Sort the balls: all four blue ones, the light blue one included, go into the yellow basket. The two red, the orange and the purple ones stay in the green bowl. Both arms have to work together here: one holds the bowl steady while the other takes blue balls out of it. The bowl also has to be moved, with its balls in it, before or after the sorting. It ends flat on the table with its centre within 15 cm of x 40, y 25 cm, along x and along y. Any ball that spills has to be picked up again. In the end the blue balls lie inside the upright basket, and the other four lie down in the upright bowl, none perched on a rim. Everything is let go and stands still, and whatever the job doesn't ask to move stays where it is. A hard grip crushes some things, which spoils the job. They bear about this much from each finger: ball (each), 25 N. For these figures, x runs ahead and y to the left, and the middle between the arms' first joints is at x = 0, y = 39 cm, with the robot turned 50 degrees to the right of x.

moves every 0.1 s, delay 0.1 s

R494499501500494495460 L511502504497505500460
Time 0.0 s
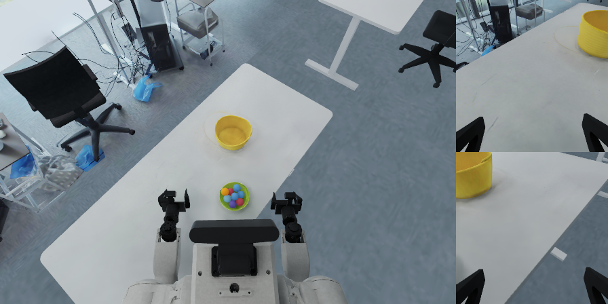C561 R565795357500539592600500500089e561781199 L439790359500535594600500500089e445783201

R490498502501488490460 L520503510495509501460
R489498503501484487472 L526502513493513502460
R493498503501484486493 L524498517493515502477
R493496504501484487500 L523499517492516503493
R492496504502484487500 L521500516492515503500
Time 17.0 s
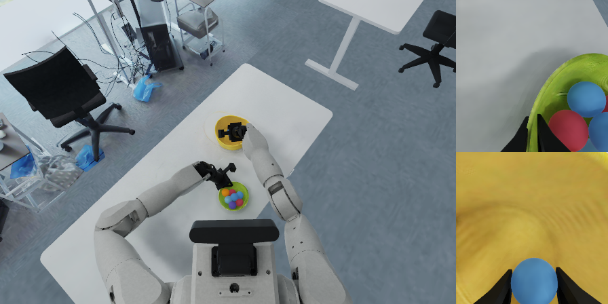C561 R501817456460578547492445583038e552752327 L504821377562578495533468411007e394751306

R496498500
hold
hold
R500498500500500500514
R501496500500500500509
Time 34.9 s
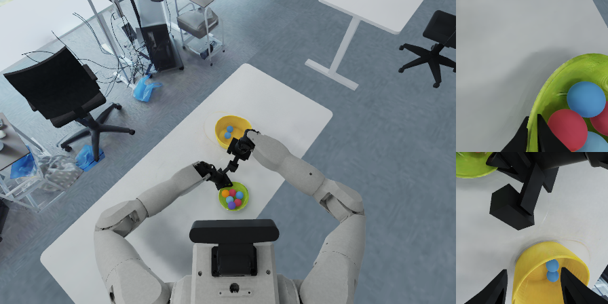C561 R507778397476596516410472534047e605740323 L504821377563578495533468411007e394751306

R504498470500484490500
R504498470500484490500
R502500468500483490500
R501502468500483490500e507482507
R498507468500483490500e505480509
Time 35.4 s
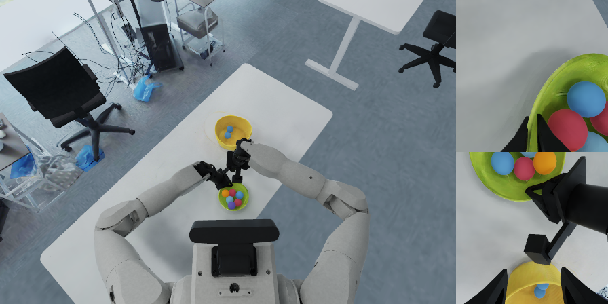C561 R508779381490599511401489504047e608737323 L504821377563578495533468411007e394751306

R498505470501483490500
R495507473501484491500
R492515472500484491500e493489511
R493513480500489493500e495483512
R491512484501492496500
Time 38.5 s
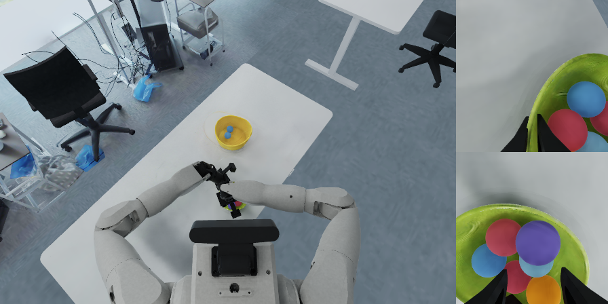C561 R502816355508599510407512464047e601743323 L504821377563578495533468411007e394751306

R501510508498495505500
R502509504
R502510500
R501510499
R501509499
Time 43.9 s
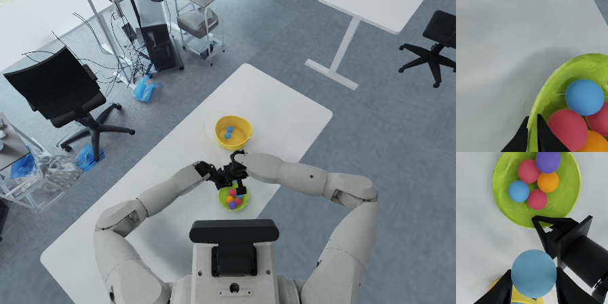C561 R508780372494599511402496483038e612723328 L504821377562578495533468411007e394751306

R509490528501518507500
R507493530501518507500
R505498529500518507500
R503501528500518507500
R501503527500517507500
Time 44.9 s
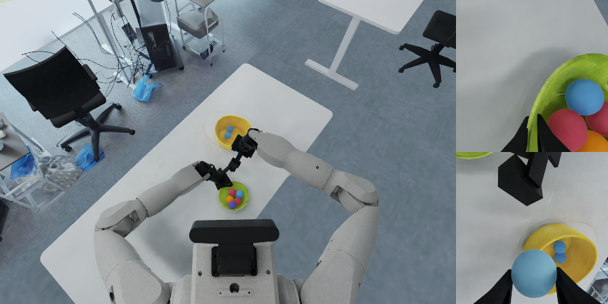C561 R513776404480595524416470546038e612726327 L504821377562578495533468411007e394751306

R496506527501517507500
R496506527501517507500
R496507527500517507500
R495506529500517508500e481516503
R495506530500517508500e479516503
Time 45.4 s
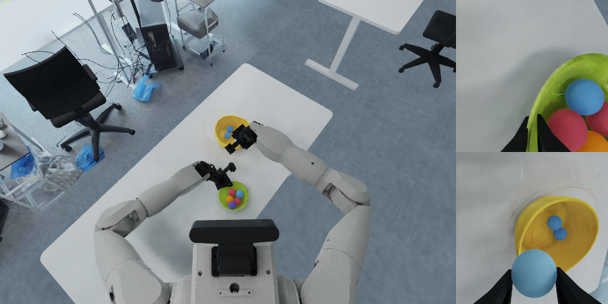C561 R513776419477591534439460568038e606730328 L504821377562578495533468411007e394751306

R494509529500517507500
R495512531500517507500
R493513532500516507500
R493512517499509504500
R493514516500509504500
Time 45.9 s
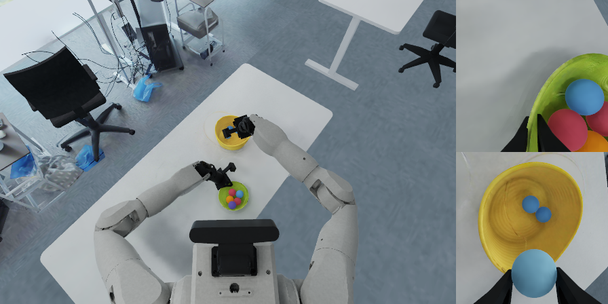C561 R512779436477588542467452582038e595735331 L504821377562578495533468411007e394751306

R492517523501512506500
R495520522500511505500
R490528513498504502500
R490531513
R490535516500500501500
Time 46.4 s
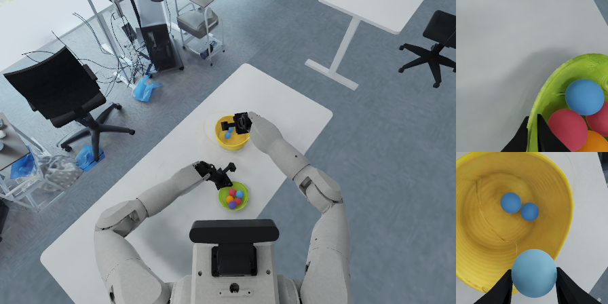C561 R512786447478586547484449585038e586739332 L504821377562578495533468411007e394751306

R491524508
R491526503
R490531504
R492536506
R490529500
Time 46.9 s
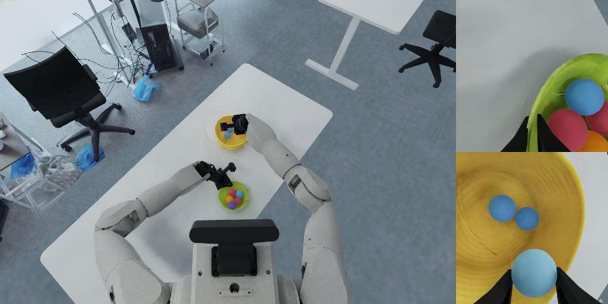C561 R510799454478585548485448584038e576741334 L504821377562578495533468411007e394751306

R490524499
R492520502
R493519502
R492515500
R492512500
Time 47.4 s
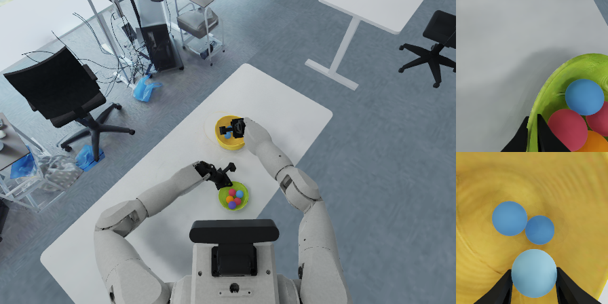C561 R509810455478585547485449585038e568743334 L504821377562578495533468411007e394751306

R493510500
R494510499
R494509499
R495509500
R494509500
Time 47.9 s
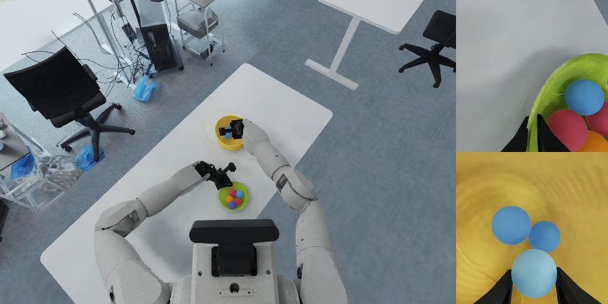C561 R508814456478585547485449585038e564743334 L504821377562578495533468411007e394751306

R494506498
R494503498
R496502498
R496501498
R495501498
R497501498
R496501499
R497500499
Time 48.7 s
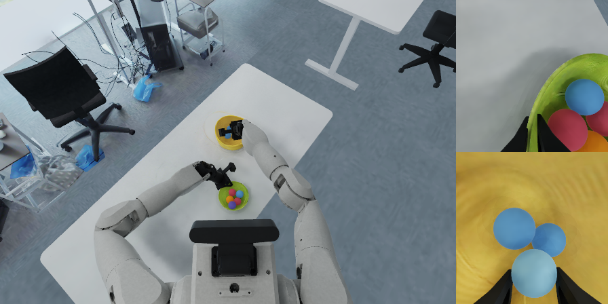C561 R507816456478586547485450585038e562743334 L504821377562578495533468411007e394751306

R498500499
hold
hold
hold
R501499499499500500514
R501497499499500500509
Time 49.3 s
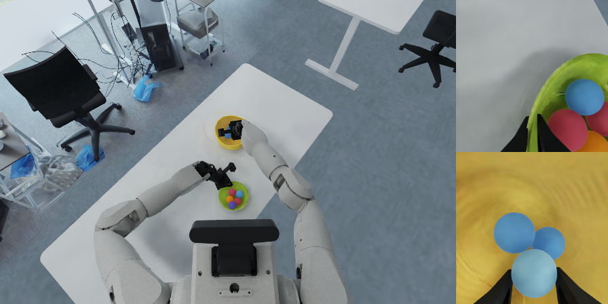C561 R506815456477586547484450585040e562743334 L504821377562578495533468411007e394751306

R502483496
R504470493
R509457488
R517452485
R520455475499501499500
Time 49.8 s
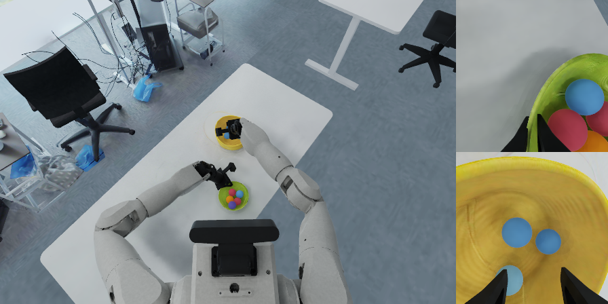C561 R504804450477586545482451585047e572743333 L504821377562578495533468411007e394751306

R519460466498499499500
R516476462496497499500
R515489464495497498500
R515499464494498498500
R510502476495499499500
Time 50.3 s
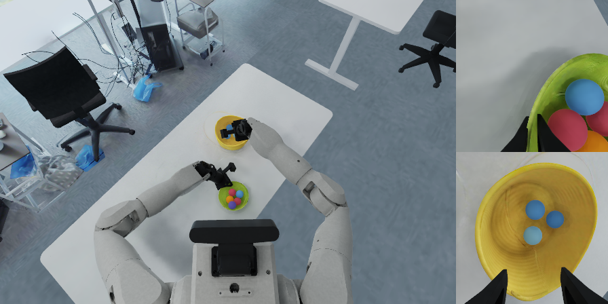C561 R511788435477589540478455587047e591741329 L504821377562578495533468411007e394751306

R509503475495498499500
R511502470494497498500
R509501462492495498500
R510502477495498498500
R510502478495499498500e511503492
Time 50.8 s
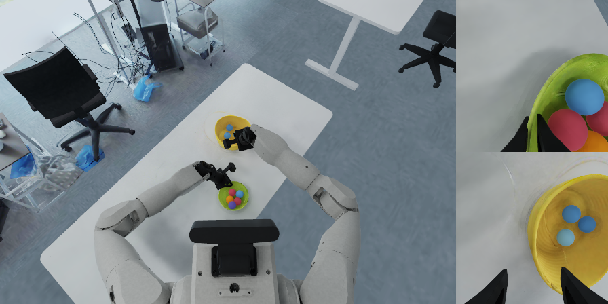C561 R514789420478593529471465589047e601741325 L504821377562578495533468411007e394751306

R509501470493497498500e513503490
R508504460491495498500
R509502477495498498500
R510501479495498498500
R508501471494497498500
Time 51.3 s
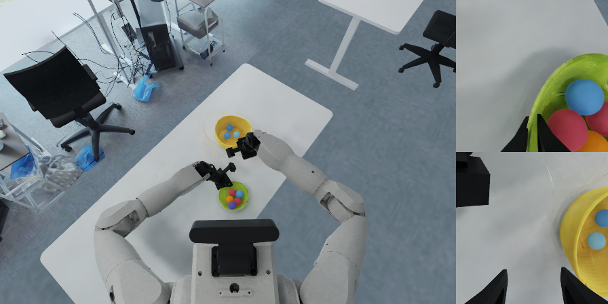C561 R518790407480596519465475590047e607741321 L504821377562578495533468411007e394751306

R507501462492495498500
R508501476495498498500
R506503476495498498500
R504503469494497498500
R503504460492496498500
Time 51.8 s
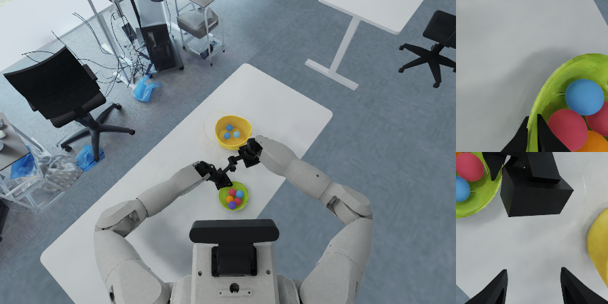C561 R520790393483598508459485590047e612740318 L504821377562578495533468411007e394751306

R503504475495498499500
R501505477496498499500
R498506470495498498500
R496507462494497498500
R497506475496498499500
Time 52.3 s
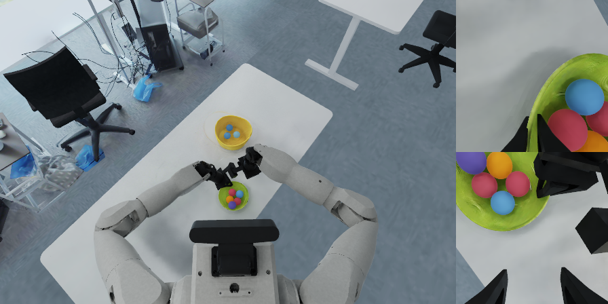C561 R520792378486599499453494588047e615740315 L504821377562578495533468411007e394751306

R497514482e505498497
R496523481e504501495
R497525479
R497515485
R498515493
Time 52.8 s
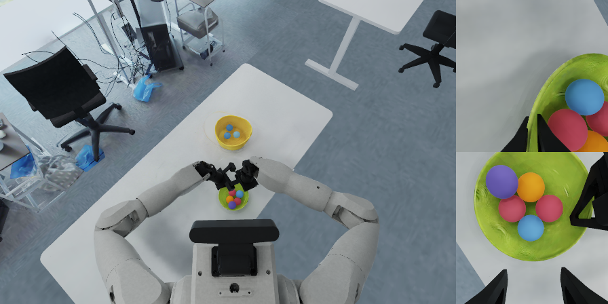C561 R517802366487599495452498588047e617742313 L504821377562578495533468411007e394751306

R499517499
R498517500
R499515500
R497511499
R497509499
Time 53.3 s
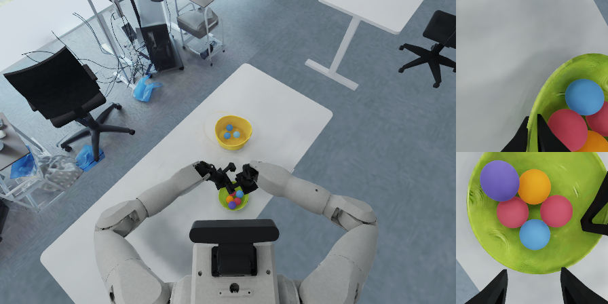C561 R518808366487599496453498588047e616745311 L504821377562578495533468411007e394751306

R498508499
R499508500
R498508500
R498508499
R498505499
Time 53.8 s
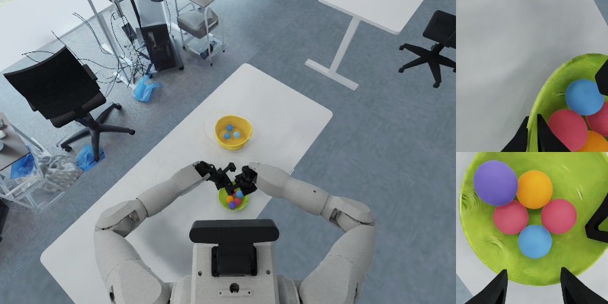C561 R517812366487599496453498588047e615746310 L504821377562578495533468411007e394751306

R499502500
hold
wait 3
R498506500
R496512499
R494516498
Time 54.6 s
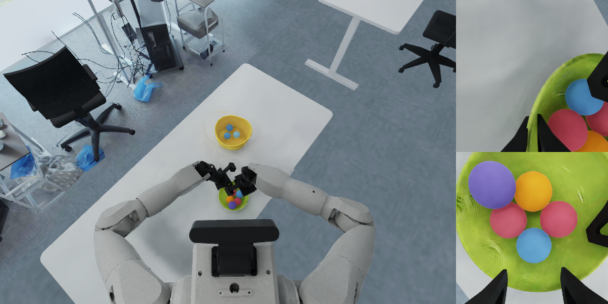C561 R517814366487599496453497588047e614747310 L504821377562578495533468411007e394751306

R494516496
R496510498
R498508499
R499508500
R499509499
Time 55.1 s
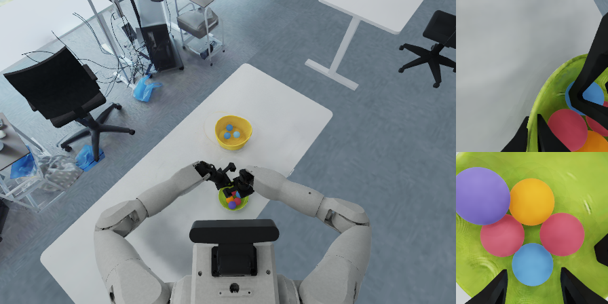C561 R515820366487599496453497588047e612750310 L504821377562578495533468411007e394751306

R499509498
R499509498
R499508499
R499507499
R499504499
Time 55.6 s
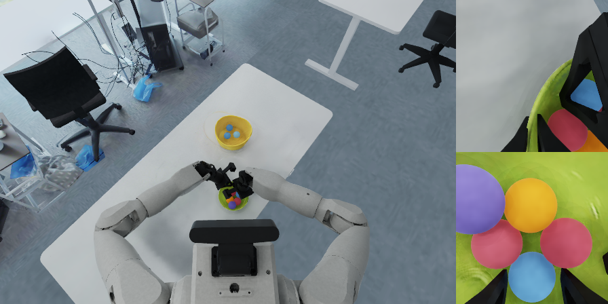C561 R514823365487599496453498588047e611751309 L504821377562578495533468411007e394751306

R499502499
hold
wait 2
R500500499499500500495
R500500499499500500495
R500500499499500500492
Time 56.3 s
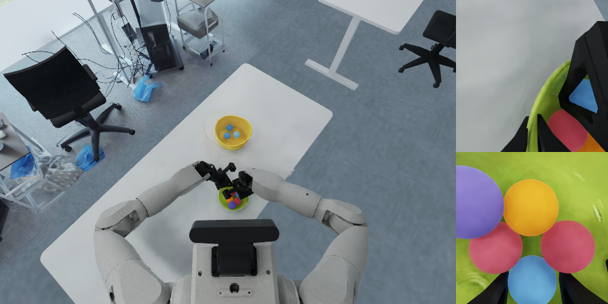C561 R514824365487599496453498588043e611751309 L504821377562578495533468411007e394751306

R500500500500500500492
R500500500500500500492
R500500499500500500493
R500500500500500500495
R500500500500500500495
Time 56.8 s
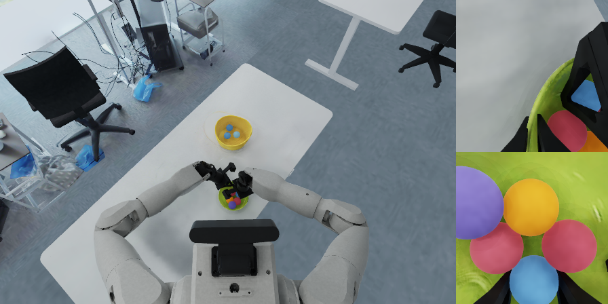C561 R514824365487599496453498588038e610751309 L504821377562578495533468411007e394751306

R501492500500500500506
R502484500
R504473502
R505465504
R510457507
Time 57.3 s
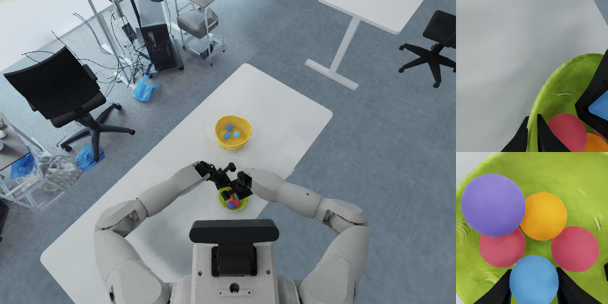C561 R513820362487599493451499587038e611750310 L504821377562578495533468411007e394751306

R511451509
R509452507
R508456506
R505475504
R504491503
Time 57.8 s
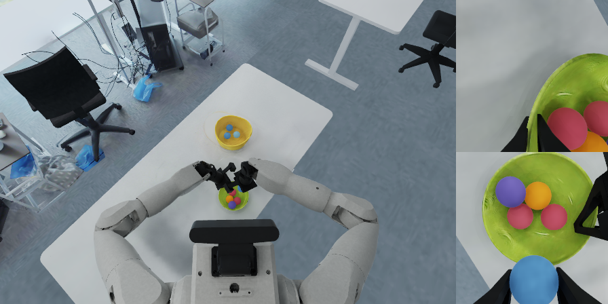C561 R516799365487599495451498587038e616742313 L504821377562578495533468411007e394751306

R502498502
R502501500
R502500500
R502500500
R502500500
hold
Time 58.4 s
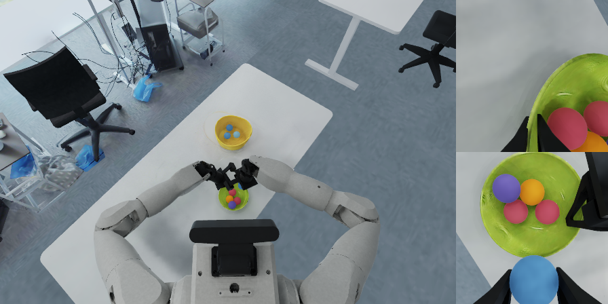C561 R516796366487599496452497588038e617741314 L504821377562578495533468411007e394751306

hold
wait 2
R506492512
R511485524501502501500
R510488520
R506486526504505502500
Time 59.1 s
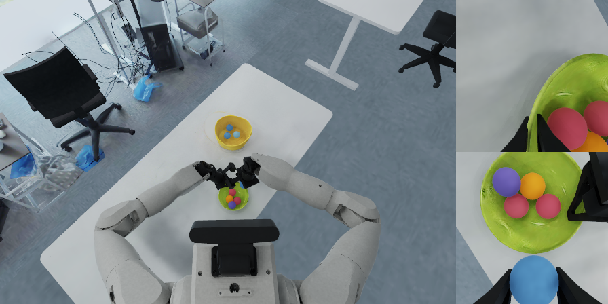C561 R519795369487599495454499589038e617740314 L504821377562578495533468411007e394751307

R503488531504508504500 Le498493505
R503489537505510504500 Le498492506
R500492538505511504500e494499506 L498499503
R496494538506511505500 L498498504
R492494534506510506500
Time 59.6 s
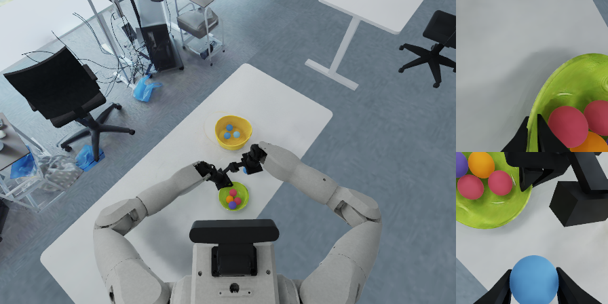C561 R522790386481598505469489594038e617739315 L504821377562578495533468411007e394749308

R490496533506511506500 L500493499
R490499534506512506500 L499487499
R490503526504510505500 L497486500e492487506
R489502525504510505500 L489484497e484483502
R489501531505512506500 L479483495
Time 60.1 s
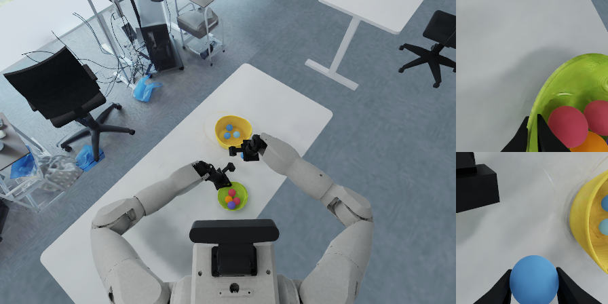C561 R519788403474594520490476597038e611742317 L502819376562578495534467412007e391747307

R490500527504510505500 L478487495
R490500524504509505500 L473494492
R490500526505510505500e478517500 L470496487
R489501527505510505500e475519500 L469497483
R487504526504510505500 L465500484
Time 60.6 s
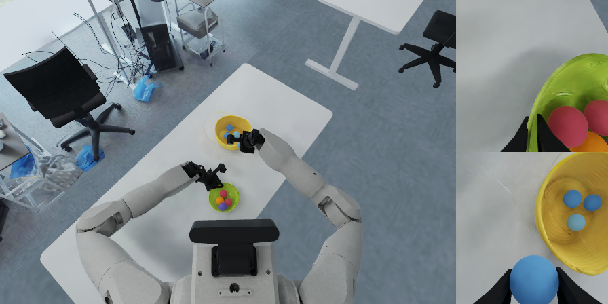C561 R516787418471589534511468594038e603748318 L491814372562578496534469411007e381741303

R488502528505510506500 L463501485
R488502529505510506500 L465501483
R490502516502506503500 L478501487
R490503519502506503500 L478500488
R489501529505508505500 L475499486
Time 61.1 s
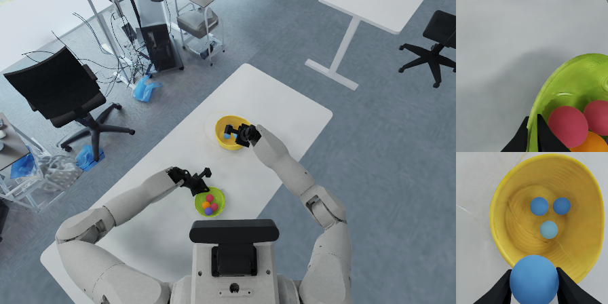C561 R513788431471584545528462588038e592753319 L474814367561579497535470411007e370735294

R488503536506511506500 L469498482
R487505518502506504500 L475501488
R485512516501503503500 L474502489
R487517523502503503500e465506505 L475500486
R491523530502505502500e459504507 L470499482
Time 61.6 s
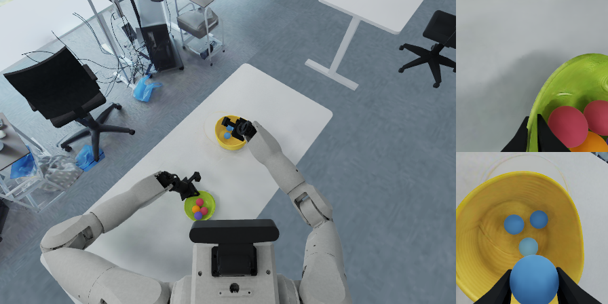C561 R510790444472579554542459581038e580756321 L462814361562579497534470411007e363730286

R486514517501503502500 L474501488
R485518511 L476503489
R488524514 L477503487
R492530516 L476502485
R492520511 L479503489
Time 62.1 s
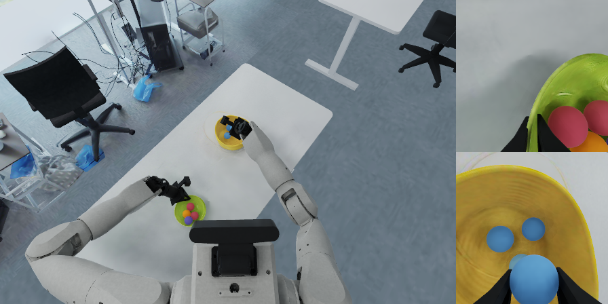C561 R507803453473578556546459579038e567757323 L450814356562578497534469411007e357725279

R490513509 L487507493
R491511508 L496508495
R492511507 L501508496
R494510505 L500507496
R495507505 L500506496
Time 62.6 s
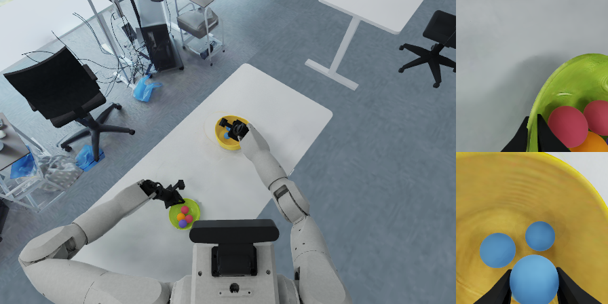C561 R506812456473579556546460579038e559755325 L445817353562579497534470411007e355723276

R494504505 L499505497
R494503505 L500504497
R494503504 L501504497
R494503504 L501504498
R495503504 L501504498
